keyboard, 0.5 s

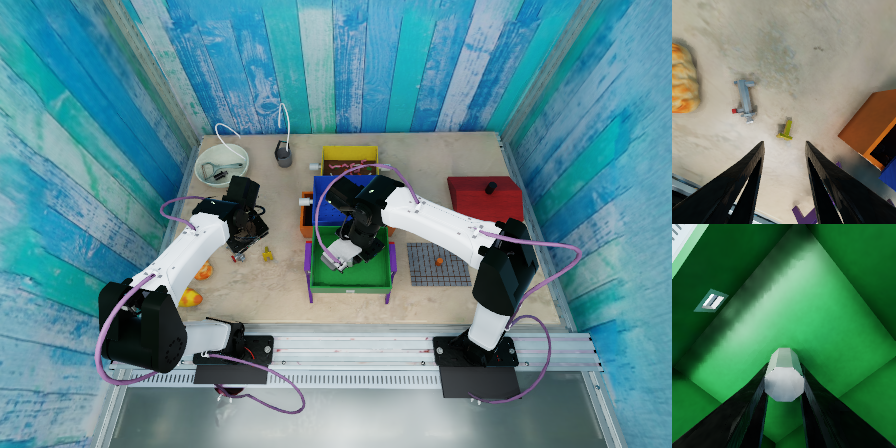R 23 712 308, -21 97 -12, -70 -6 71, 26. L -247 743 384, -8 95 30, 78 -13 61, 42. Camera 852, -2 87 49, 100 2 0

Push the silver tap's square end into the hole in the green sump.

R> a1 w1 x26 L> a17 f20 w3 k3 q5 j5 x1
